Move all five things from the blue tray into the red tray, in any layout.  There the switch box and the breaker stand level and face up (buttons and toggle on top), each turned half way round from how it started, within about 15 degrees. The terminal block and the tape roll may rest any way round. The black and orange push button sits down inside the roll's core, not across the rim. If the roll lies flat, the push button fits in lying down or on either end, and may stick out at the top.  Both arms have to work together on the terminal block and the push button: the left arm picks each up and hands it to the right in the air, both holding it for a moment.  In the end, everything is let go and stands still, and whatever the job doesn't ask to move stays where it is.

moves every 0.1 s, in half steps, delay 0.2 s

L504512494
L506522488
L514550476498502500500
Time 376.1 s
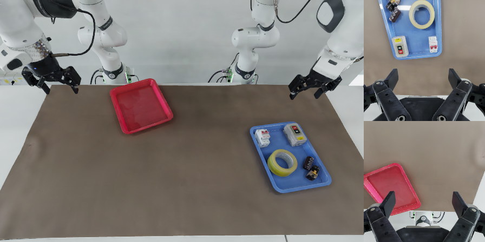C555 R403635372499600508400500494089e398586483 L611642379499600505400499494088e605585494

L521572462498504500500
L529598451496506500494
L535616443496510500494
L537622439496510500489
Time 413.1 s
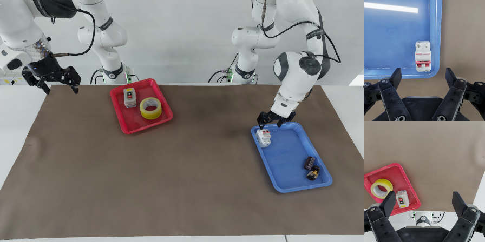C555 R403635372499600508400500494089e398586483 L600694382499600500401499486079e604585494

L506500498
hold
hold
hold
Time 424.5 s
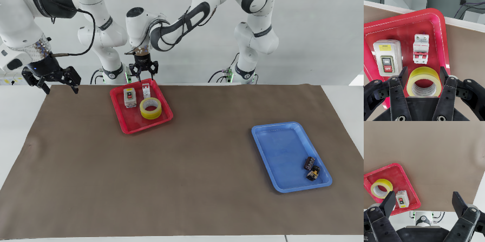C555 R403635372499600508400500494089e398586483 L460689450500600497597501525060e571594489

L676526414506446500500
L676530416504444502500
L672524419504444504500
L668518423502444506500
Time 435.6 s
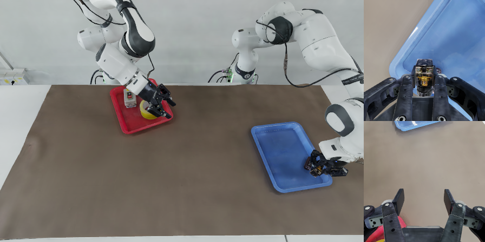C555 R494675385569571484477500403066e405584495 L643704337498600500425499566029e613612451

L337470557516428522490
L317496570520420524490
L312504580526416525490
L314504586528414523490
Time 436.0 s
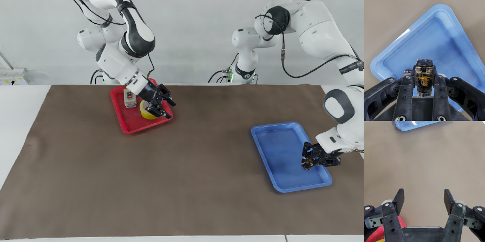C555 R494675385569571484477500403066e405584495 L622695341486599502410486541029e609605456

L322496586530414521490
L326492585532414521490
L330490583534412519490
L330492581536412517490
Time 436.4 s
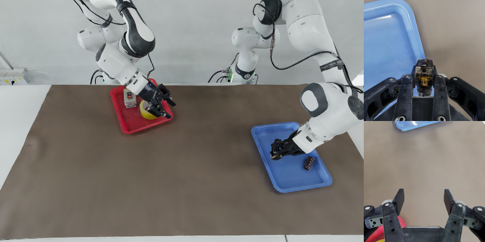C555 R494675385569571484477500403066e405584495 L593694351471595507404471498029e604600462

L332492579538414517490
L330494579542416515490
L332494577544418515490
L334494575548418515490
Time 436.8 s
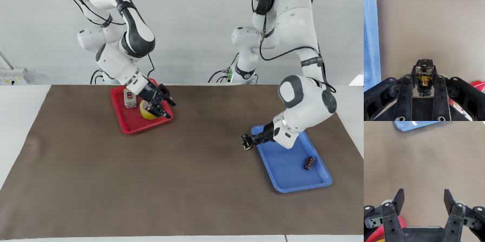C555 R494675385569571484477500403066e405584495 L566692361457590510418465454029e599595469

L334494575550424515490
L334494575552428515490
L339494571552434515490
L341494569552438513490
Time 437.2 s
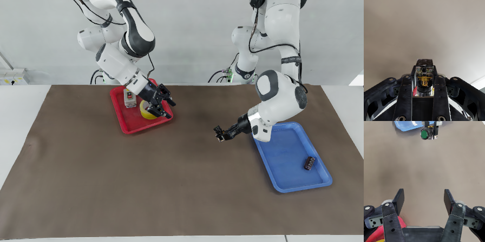C555 R494675385569571484477500403066e405584495 L538690370444582513444474421029e595593473

R506506500 L359494563548448511490
R512510498 L375494555544458509490
R524524494 L417498538532470505490
R536538489 L454502523520478502490
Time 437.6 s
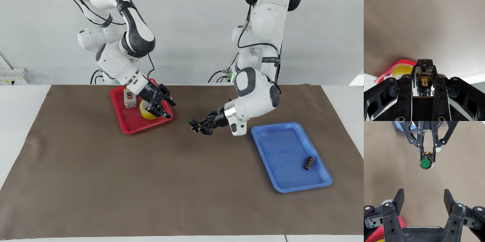C555 R495675386569571484477500403066e405584495 L514688380433573516468491406029e592593475

R546554481 L482506510512484500490
R557566475 L496510504508488498490
R555564471 L500510504506490496490
R549556471 L500508504506492496490
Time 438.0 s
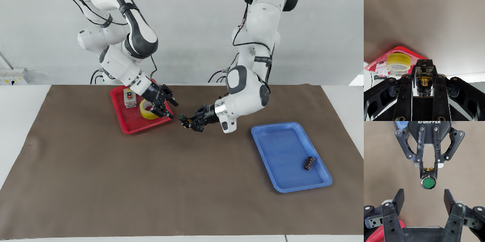C555 R499678386570570484478500402066e407584492 L508688382431570517473497404029e590593475

R535540475 L500508504506492496490
R522526478 L500508504506492496490
R514516482 L498508504504494498490
R510510484 L498506504
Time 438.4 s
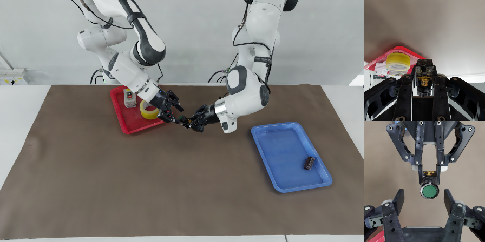C555 R503684385569571485478501402066e410586487 L508688382431570517475499403029e590593475

R508510486 L498502504
R508512488
R506512492
R502508494 L502496500
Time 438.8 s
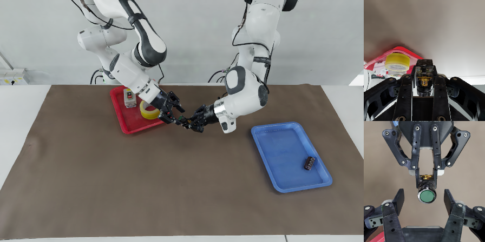C555 R504684384569571484477500403066e411586486 L508689383431571517477500403029e590593475

R500504496500500500460 L502496500
R496498496500500500460
R496496498500500500460
R496496500500500500460
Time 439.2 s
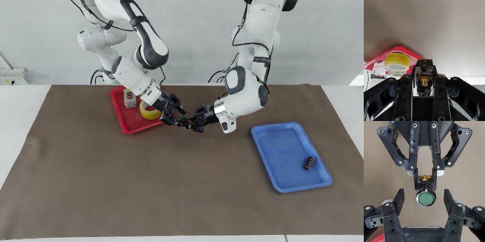C555 R505686383569571484477500403051e412587485 L508689382431571516477500403029e590593475

R498498504500500500465
R498498504500500500470
R498498504500500500470
R498498504500500500470
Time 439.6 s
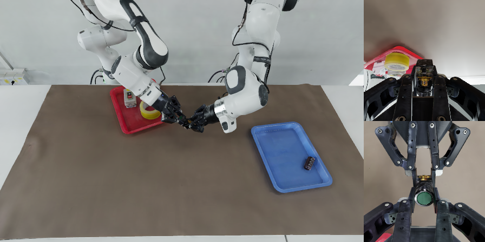C555 R505686382569571484477500403031e412587485 L508689382431571516477500403029e590593475

R496498504
R496498504
R496498504
R496498504
R496498504
R496498504
R496498504
R496498504
R496498504
R498498504
R498500502
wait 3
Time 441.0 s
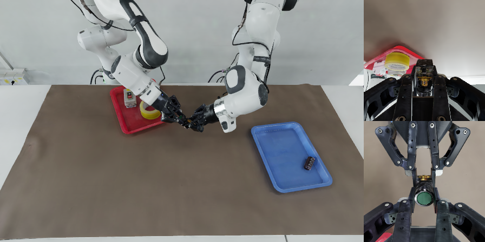C555 R505685383569571484477500403031e412587485 L508688383431571516477500403029e590593476

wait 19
L502502498500500500529
L502500498500500500529
R492494502 L510494496500500500529
R488488504 L514488494500500498521
R476478518504500504490 L528476493498502498508
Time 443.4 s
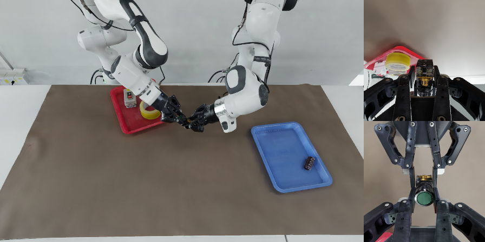C555 R504686382569571483477500403031e412586485 L509688382431570517476500403050e590592476

R465470529506500508490 L540464491496504496500
R443476555514506518490 L572462481490512490500
R426484577519512528490 L599466474484518484500
R410506606527522541490 L631484465476534478500
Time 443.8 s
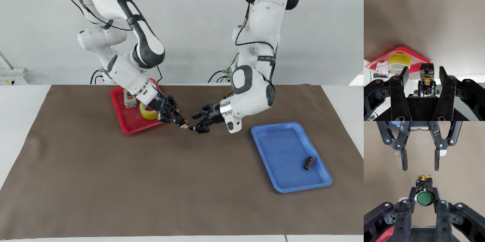C555 R499684383566573484476501403031e409585489 L516686381431571517474498403058e593592476

R401524626531528549490 L649502457471546473500
R395540638533538557490 L663522449467562471500
R393548642533544561490 L667534443465570471500
R395548634527546561490 L667542437469578471500
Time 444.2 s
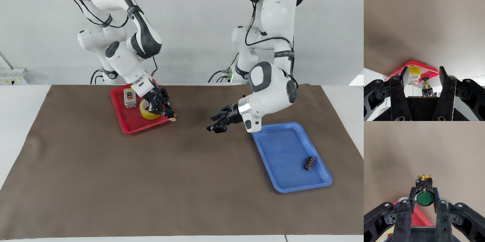C555 R485688398546588491464509407030e405583500 L539684378443580519454488412058e596591477

R397546624521548560490 L663548429473580471500
R408538604513542554490 L662550425477582474500
R416530588509538550490 L662550421481584474500
R443514557503526534490 L664548421486586476500
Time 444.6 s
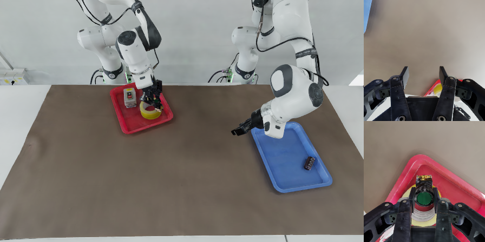C555 R470697419516599499441509419030e403583511 L568689373463589524421483441058e600594472

R463502529498516522490 L664546421490586476500
R482494508494510514490 L666544419494586476500
R490490498494506510490 L668544419496586476500
R496488496494504508490 L668542417502584478500
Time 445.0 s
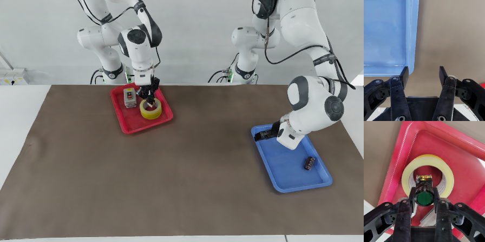C555 R463701427503600503433504426030e403583516 L595695366484594530402489483058e602600462

R498486496494502506490 L668542417506584478500
R500486494494502506490 L668540417512582480505
R500486494492502506490 L666542417514582480505
R502486496494502506490 L650538419516572482505
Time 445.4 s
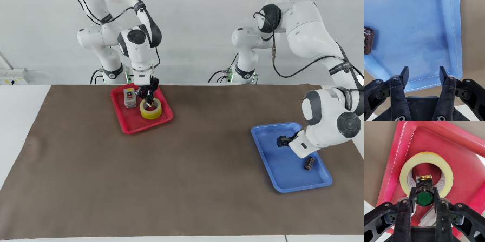C555 R462701427502600503432503427030e403583517 L622699360506594535404496527058e606609452

R504488496 L634536423516564482500
R504492498 L589526434510544486500
R502496496 L551518445504528488500
L521510456500514488500
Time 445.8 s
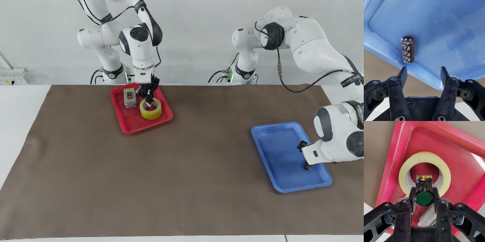C555 R462699426500600499431500427030e403583518 L644704354523589539418496557063e609620444

L507500464498508490500
L501498468496504490500
L501498470496504490500
R504504500 L501502472496504490500
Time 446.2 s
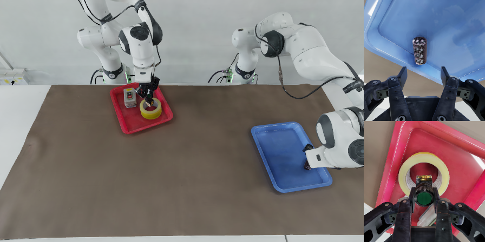C555 R462699426500600499431499428030e403583518 L647705352525589539421495561063e611624441

R504504500 L501504474496502490500
R504504500 L497506474496502492500
R504504500 L494506478498500494500
R504504500 L496504484
